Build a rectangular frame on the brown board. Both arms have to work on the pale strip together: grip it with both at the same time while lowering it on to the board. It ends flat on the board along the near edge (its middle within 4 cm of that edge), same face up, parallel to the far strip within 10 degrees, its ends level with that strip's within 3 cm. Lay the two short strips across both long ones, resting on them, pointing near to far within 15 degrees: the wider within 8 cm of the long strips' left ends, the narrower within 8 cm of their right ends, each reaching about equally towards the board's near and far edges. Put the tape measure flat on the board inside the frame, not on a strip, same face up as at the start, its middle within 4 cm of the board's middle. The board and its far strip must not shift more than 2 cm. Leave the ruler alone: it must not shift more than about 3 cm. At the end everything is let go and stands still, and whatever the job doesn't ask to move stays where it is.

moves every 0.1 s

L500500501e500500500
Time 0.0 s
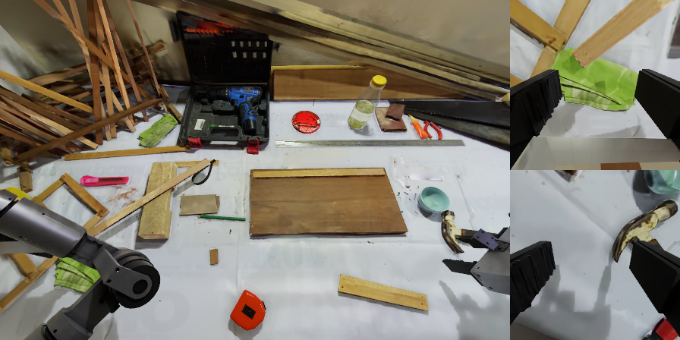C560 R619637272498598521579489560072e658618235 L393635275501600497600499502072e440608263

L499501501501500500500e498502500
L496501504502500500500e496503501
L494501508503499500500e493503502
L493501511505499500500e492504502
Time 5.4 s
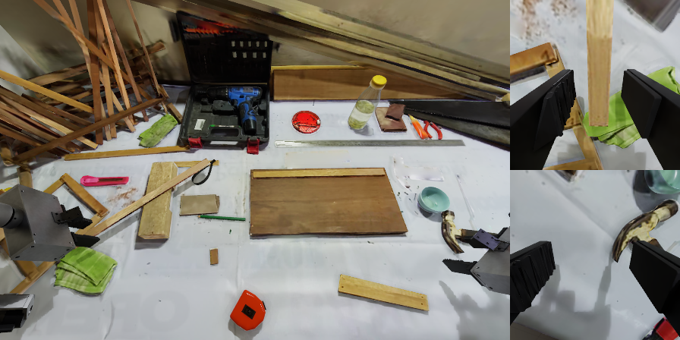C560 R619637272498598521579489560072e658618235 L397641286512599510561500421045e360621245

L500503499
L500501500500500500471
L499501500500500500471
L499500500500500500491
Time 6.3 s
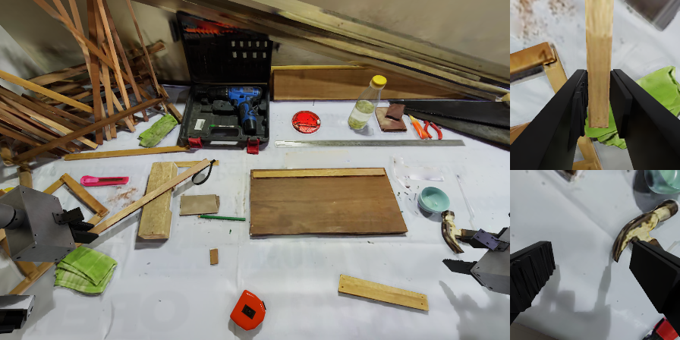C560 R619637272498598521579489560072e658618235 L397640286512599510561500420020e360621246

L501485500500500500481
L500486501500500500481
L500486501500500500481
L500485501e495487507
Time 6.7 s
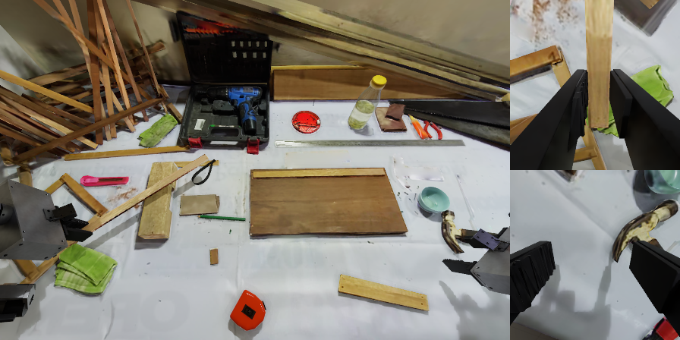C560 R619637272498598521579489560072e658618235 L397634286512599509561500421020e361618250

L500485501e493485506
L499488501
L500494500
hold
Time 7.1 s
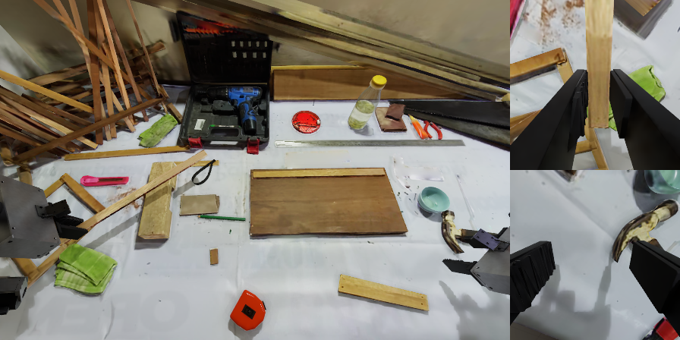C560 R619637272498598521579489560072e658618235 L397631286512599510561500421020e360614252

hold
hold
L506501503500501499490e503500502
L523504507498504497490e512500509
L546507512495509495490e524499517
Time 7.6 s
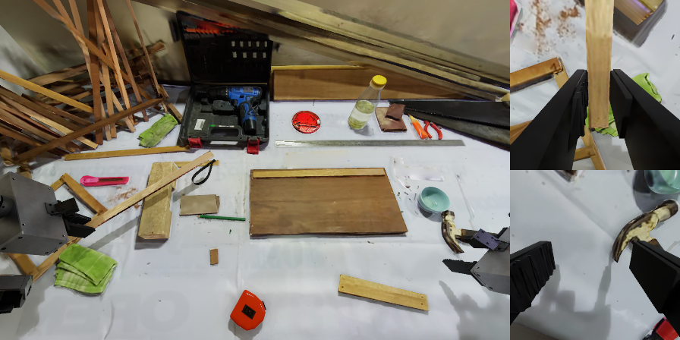C560 R619637272498598521579489560072e658618235 L403632288515599507557497418020e364614254

L568508516494513493490e536497525
L585508517494516493490e547494529
L598508515494518494490e556488531
L605506510495518496490e564482530
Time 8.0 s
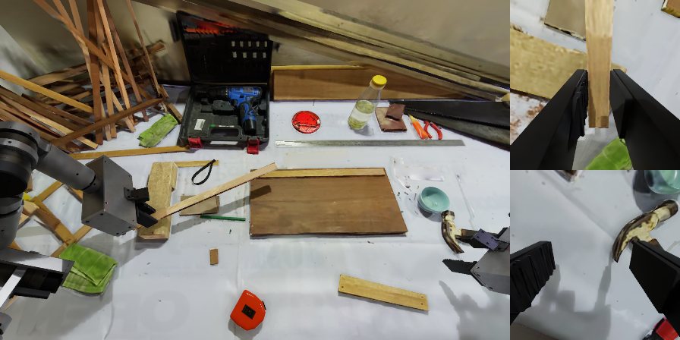C560 R619637272498598521579489560072e658618235 L441636294524597493536484408020e384610265

L607505504496518498490e569476526
L605504500499517500490e571470520
L598503499503515502490e571466513
L588502498506513503490e568464506
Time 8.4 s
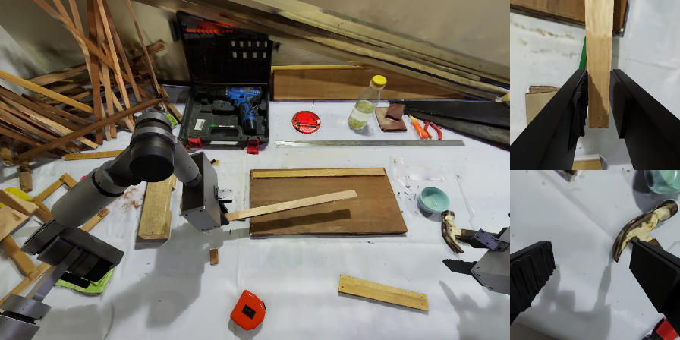C560 R619637272498598521579489560072e658618235 L484638294522597487514484402020e413598272

L575501499508510504490e561465499
L561500502509508504490e554467494
L547498504510506504490e543473491
L533497505508504503490e532479492
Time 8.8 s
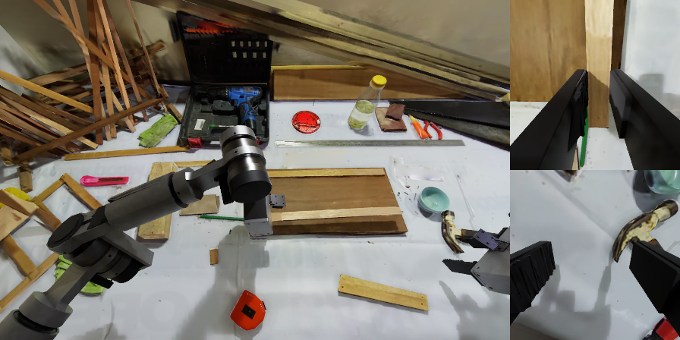C560 R619637272498598521579489560072e658618235 L508638295516599498503497400020e434586270

L520497503505503501490e518488494
L507498501e506496498
hold
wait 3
R502500500e503499498
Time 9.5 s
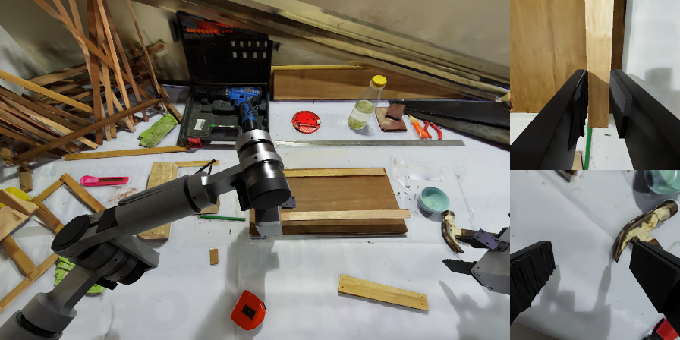C560 R619637272498598521579489560072e659617234 L512638295516599500502500400020e438583269

R508500499499499499500e510495493
R516500497498497499500e519488486
R523499496498495498500e528482478
R529497494497494498500e533473472
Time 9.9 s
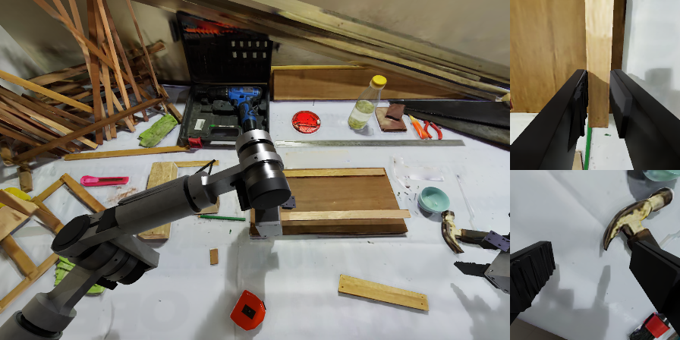C560 R627637271499598518575489565072e667611227 L512638295516599500502500400020e438583269

R532494492496494498500e535464469
R534489492496493497500e536452467
R532483494496491497500e532441468
R527478497497490497500e526432471
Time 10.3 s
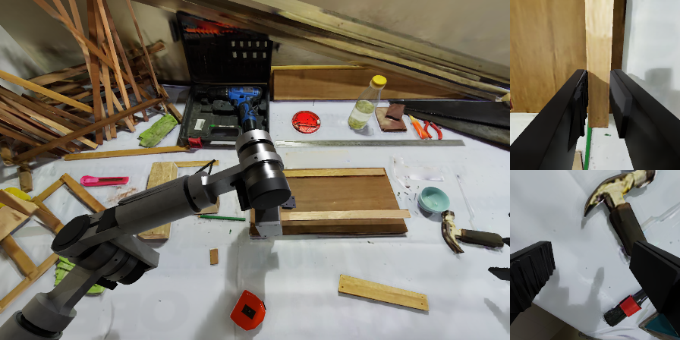C560 R639631269499599514565490575072e680590214 L512638295516599500502500400020e438583269

R519474500497489496500e517423477
R509472505497487497500e506418486
R500472511498486497500e495417496
R486476517498485497500e483421509
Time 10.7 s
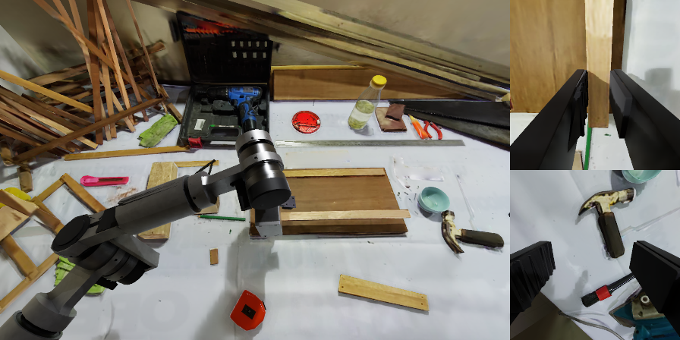C560 R639619274499599512548491587072e681557210 L512638295516599500502500400020e438583269

R474483522497484498500e473425522
R464490527497484499500e464435530
R453498529497484500500e456446539
R446508528497484502500e453459544
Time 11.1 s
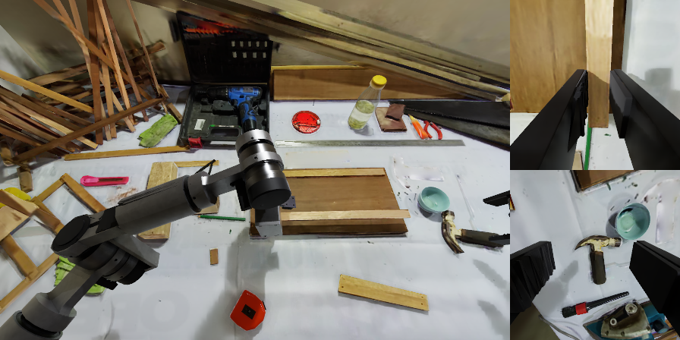C560 R621615286495600509525493597072e666531223 L512638295516599500502500400020e438583269

R443517525496484503500e451472546
R442524521496486503500e452484546
R446528515497488503500e457494541
R451529510497489503500e462500536
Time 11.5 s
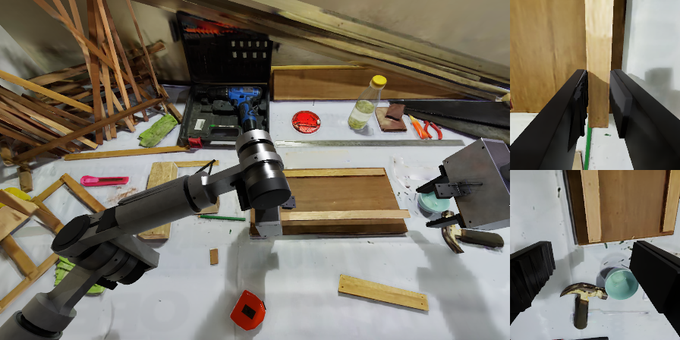C560 R597624296488599503505498600072e648524241 L512638295516599500502500400020e438583269

R460526506497492503500e469504528
R470521503498495503500e477505521
R483513501499497501500e487504512
R494505500e495502505
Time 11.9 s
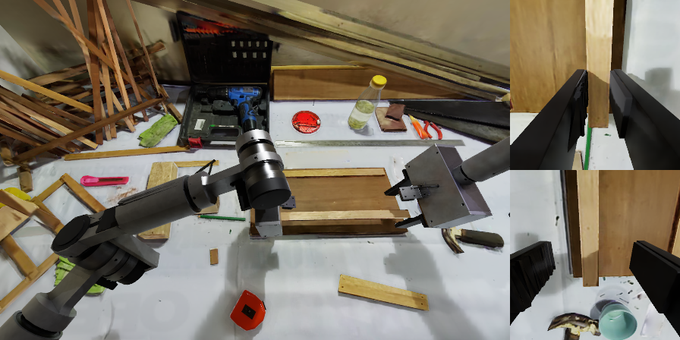C560 R586631297484599500499500600072e639526249 L512638295516599500502500400020e438583269

hold
hold
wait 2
R501507500e501503502
R502520498e500507505
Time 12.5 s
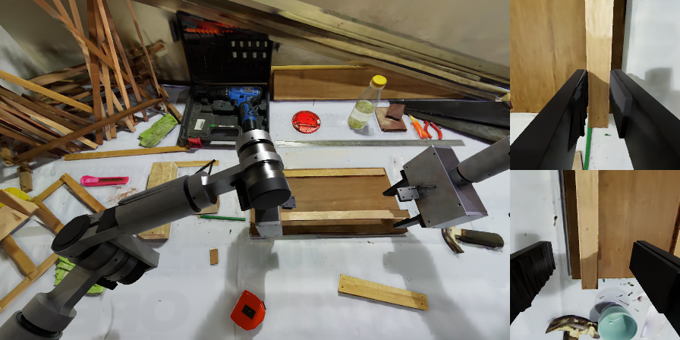C560 R586634297484599500498500600072e639527250 L512638295516599500502500400020e438583269

R502523496e500507506
R501511497e500504503
R500502499
hold
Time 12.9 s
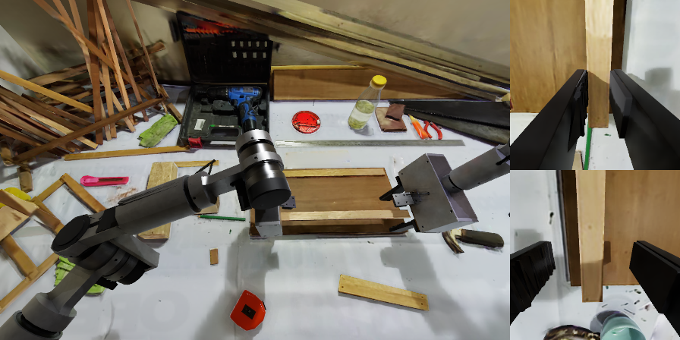C560 R586638297485599500498500600072e639528251 L512638295516599500502500400020e438583269

hold
hold
R500500500500500500460
R500500500500500501460
R500500500500500500468
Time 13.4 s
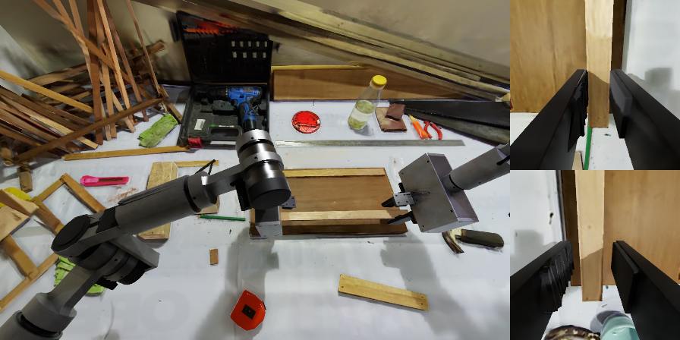C560 R586638297484599500498500600029e639528251 L512638295516599500502500400020e438583269

R500500500500500500480
R500500500500500500493
R500500500500500500495
R500500500
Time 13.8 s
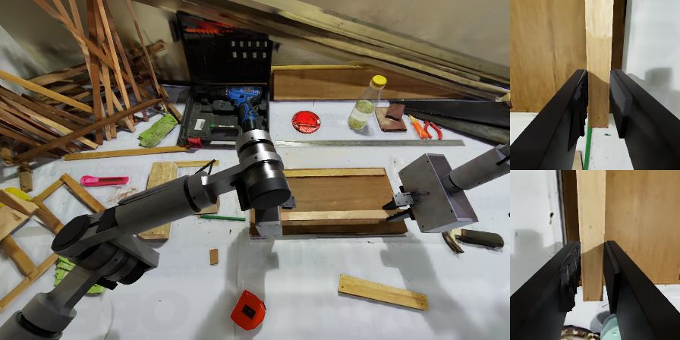C560 R586638297484599500498500600021e639528251 L512638295515599500502500400020e437584269

hold
R500500500500500500506
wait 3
R500505497 L500506498500500500507
R500510495 L500511496
R500512494 L500513494
R501512495 L500514494
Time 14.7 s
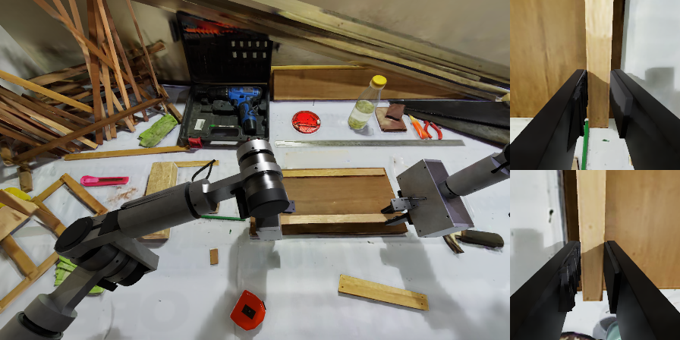C560 R586642295485599500498500600021e639529252 L512641294516599500502500400020e437586269

R501511495 L500514495
R500511495 L500514495e496503501
R500509497 L500510497e496499502
R500507498 L499507500
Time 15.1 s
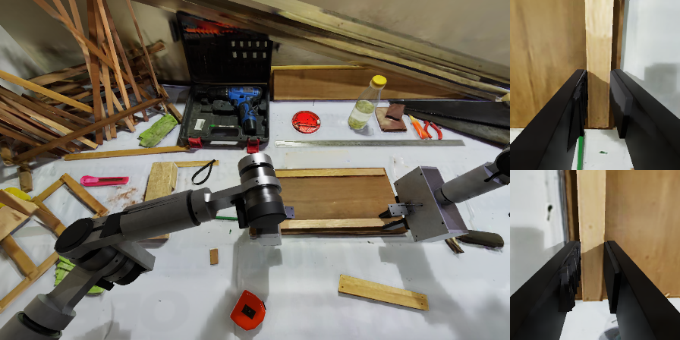C560 R587646293484599500498500600021e639530253 L512646292516599501501500400020e435588269

R500505499 L499505500
R500503500 L499504500
R500502500 L500503500
R500502500
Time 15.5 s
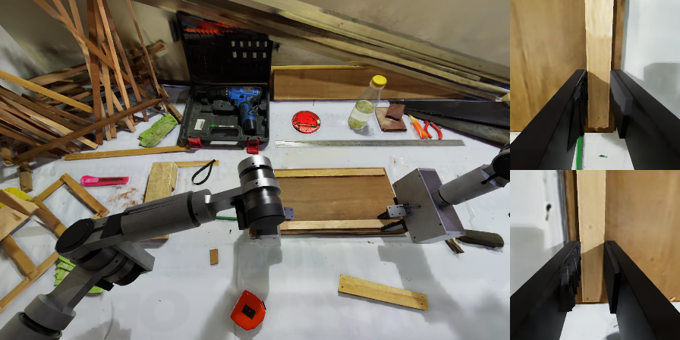C560 R587647293484599500498500600021e639531253 L512647292516599500501500400020e435588269

hold
Le499495501
R500500500500500500514 L500501500500499500514e499495501
R500500500500500500513 L499500501500499500513
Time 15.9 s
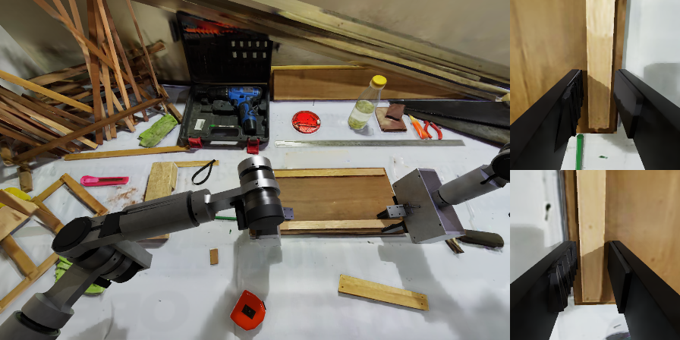C560 R587647293484599500498500600032e639531253 L512648292516599501502500400032e434587270

hold
hold
hold
hold
R500494500500500500538 L500494500500500500539
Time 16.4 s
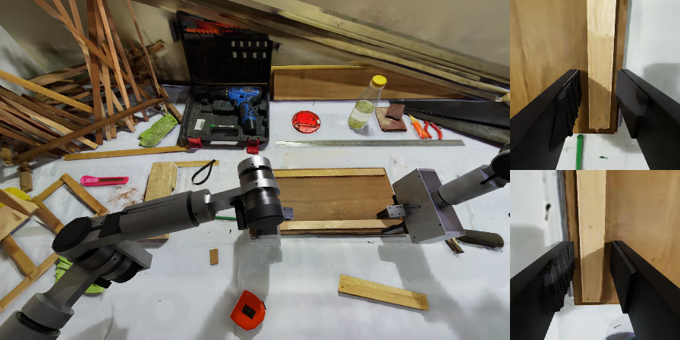C560 R587647293484599500498500600046e639531253 L512648292516599501502500400046e434587270

R500488500500500500538 L500488500500500500539
R500485501500500500514 L501486500500500500514
R499486501 L501486500
R499486501 L500486500
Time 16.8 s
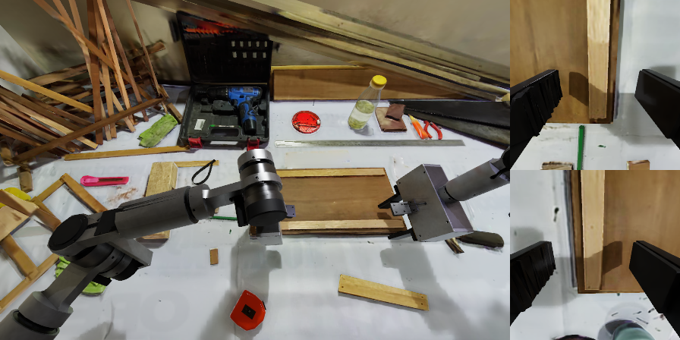C560 R587642293485599499498500600072e640529251 L512642292516599501502500400072e435584270

R500485501 L500486500
R500485501 L500486501
R499486500 L501486500e500486501
R499492500 L500492500e499489501
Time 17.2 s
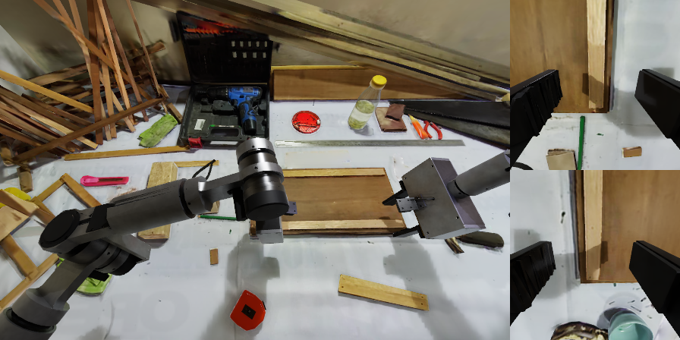C560 R587636293485599499498500600072e641527249 L512637292515599500502500400072e435580270

R500498501 L499497501
hold
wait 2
L498500504e498500501
L490500516499500498500e491500503
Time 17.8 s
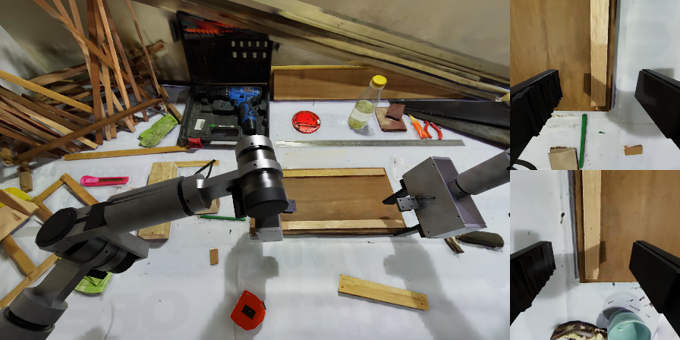C560 R587636293485599500498500600072e641527249 L511636293516599500502500400072e434579271

L479499530498500496500e481501507
L468498542497500494500e474502508
L458499551497499492500e467502509
L449500554498499492500e463502508
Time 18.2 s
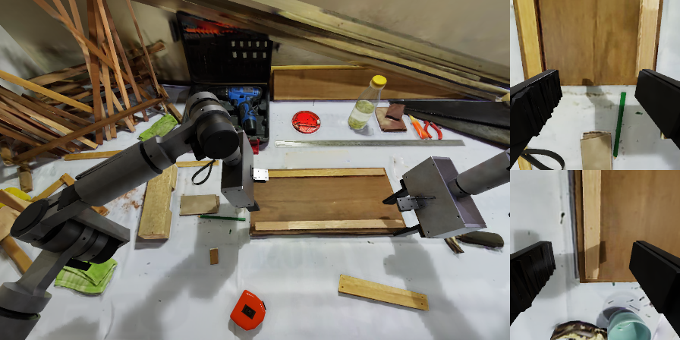C560 R587636293485599500498500600072e641527249 L496635313525597497500496400072e422580274

L439500556499498491500e460502507
L435500554500497490500e458503505
L434501548502498491500e461502502
L437501540503498492500e463501501
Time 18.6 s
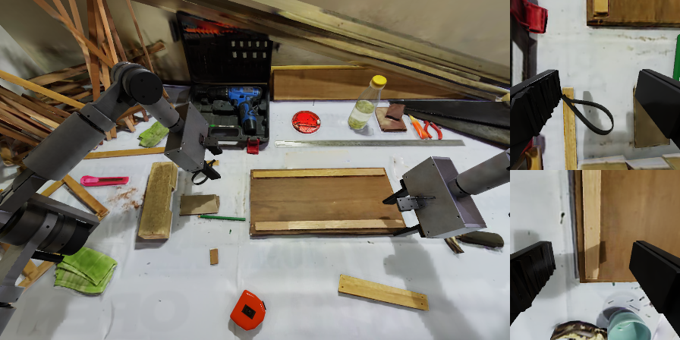C560 R587636293485599500498500600072e641527249 L470635335539592498501498400072e406581276

L443501532503497493500e468501499
L455501523503498494500e476501498
L473500513502499497500e486500499
L489500505e496499500
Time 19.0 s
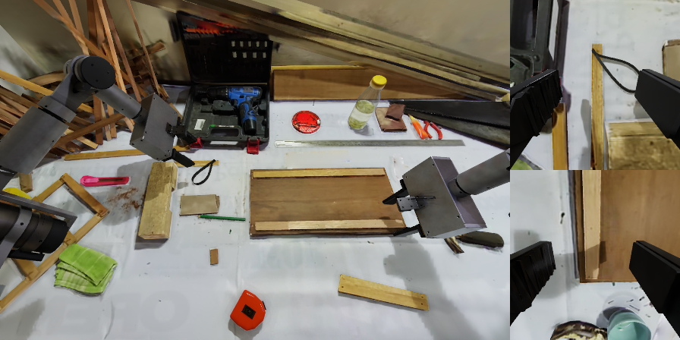C560 R587636293485599500498500600072e641527249 L454636343545589502504501400072e397581276

hold
hold
hold
hold
L500506500500500500463
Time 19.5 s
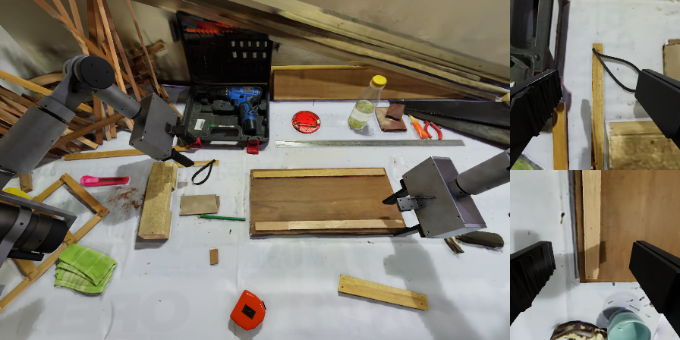C560 R587636293485599500498500600072e641527249 L454636344545589503504501400060e397581276

L500512500500500500463
L499514499499500500488
L499514499
L499514500
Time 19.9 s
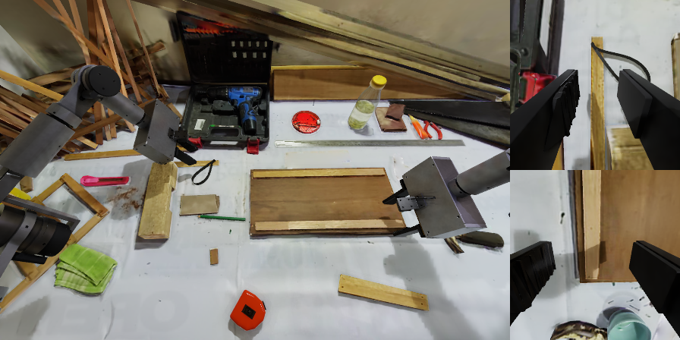C560 R587636293485599500498500600072e641527249 L454641343545589502504500400037e397584276

L499514500
L499515499
L499515499
L499510500
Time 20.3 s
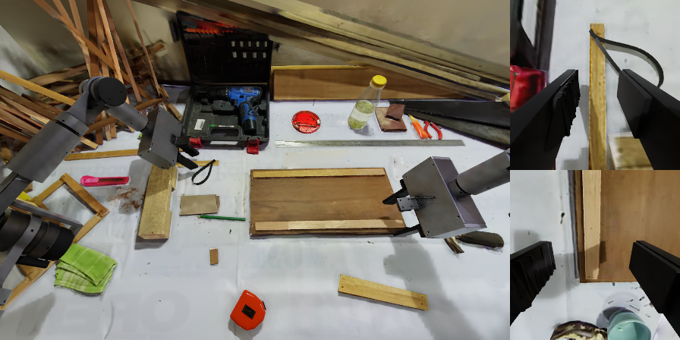C560 R587636293485599500498500600072e641527249 L454647343545589502504500400037e396586275

L500507500
L500508500
L500506499
L500503499
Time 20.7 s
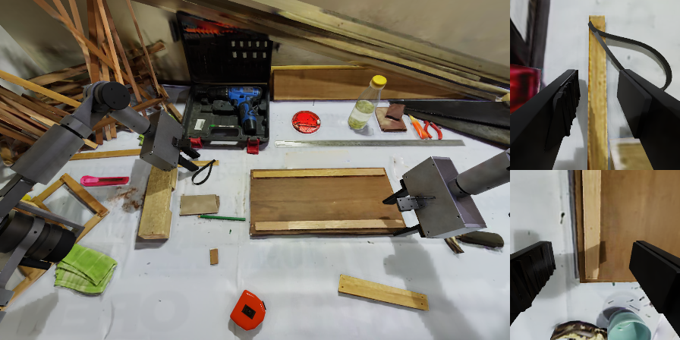C560 R587636293485599500498500600072e641527249 L454650343545589502504500400037e397588275

L500501500500500500471
L500500500500500500471
L500500500500500500493
hold
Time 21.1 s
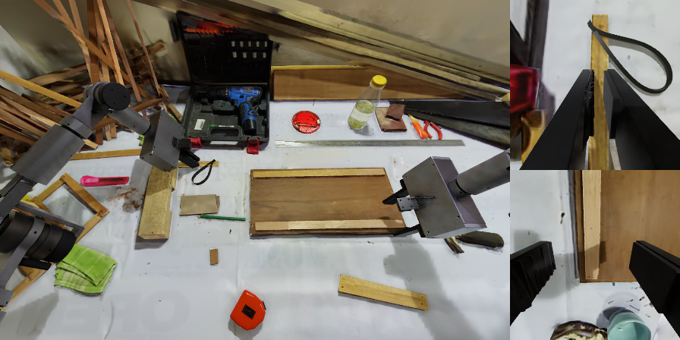C560 R587636293485599500498500600072e641527249 L454650343545589501504500400009e397588275

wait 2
L500494501
L500488501
L500486501
L500485501
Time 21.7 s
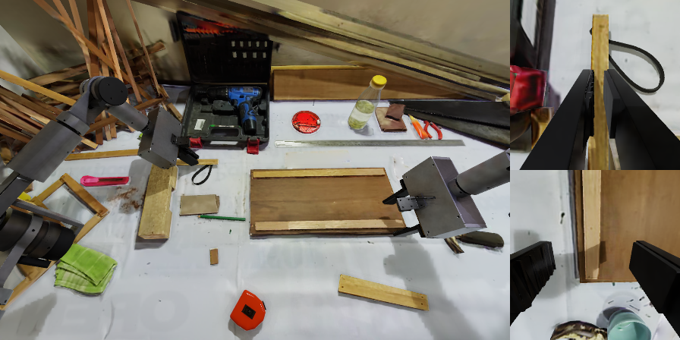C560 R587636293485599500498500600072e641527249 L453646343545589502504500400009e397586276

L500485501
L500486501
L500486501
L500486501
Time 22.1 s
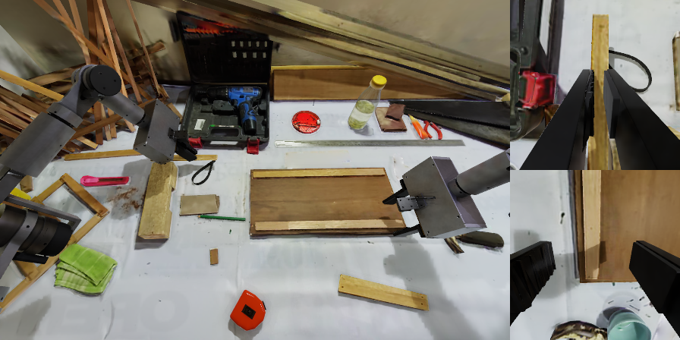C560 R587636293485599500498500600072e641527249 L454640344545589502503500400009e397583276

L500485500
L500485501
L500486501
L501486501
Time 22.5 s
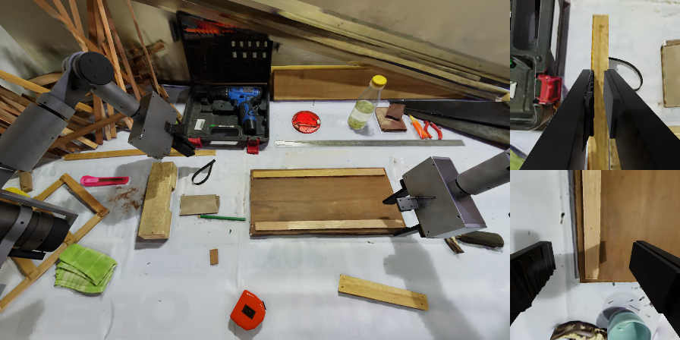C560 R587636293485599500498500600072e641527249 L453634344545589502503500400009e398580276

L501492501
L500497500
hold
hold
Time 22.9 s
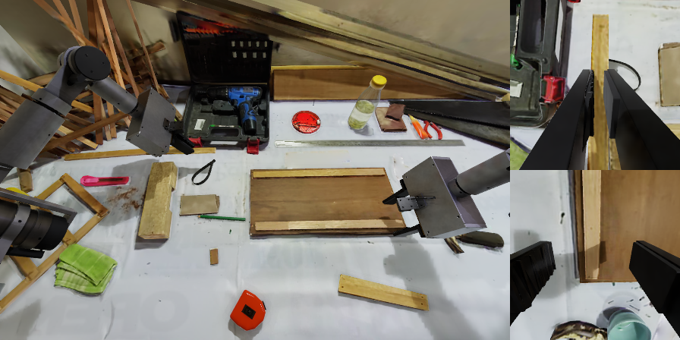C560 R587636293485599500498500600072e641527249 L453632344545589502504500400009e399578277

hold
hold
L520498497501501500500e508499501
L569494487501504499500e531494501
L622492466501507499500e559488499
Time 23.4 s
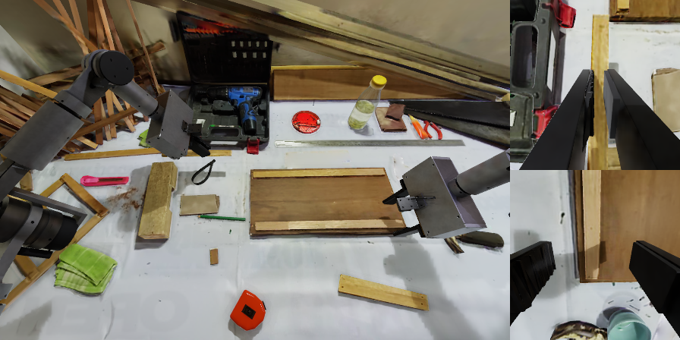C560 R587636293485599500498500600072e641527249 L473631339546589501501500400009e407577276

L650492441501508500500e574484493
L644498421500509501500e575484485
L614504420500508502500e564486482
L567506444500505502500e540491486
